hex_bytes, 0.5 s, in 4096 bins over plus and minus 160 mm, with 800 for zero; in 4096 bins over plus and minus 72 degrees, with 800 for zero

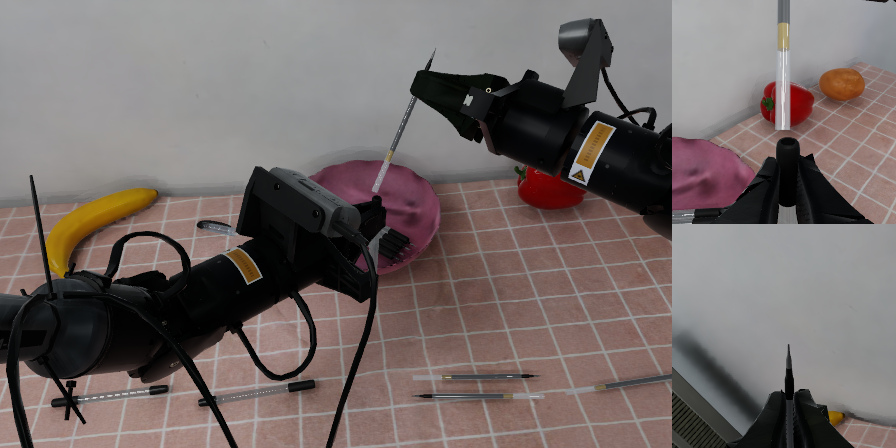R 64 270 429, -77 -5 64, 48 62 63, 4. L 6 376 379, 74 18 64, 66 -8 -75, 8. Camera 557, -5 71 70, 100 7 0

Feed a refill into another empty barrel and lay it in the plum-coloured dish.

7F68357F3800800800FFF800800800800800800FFF
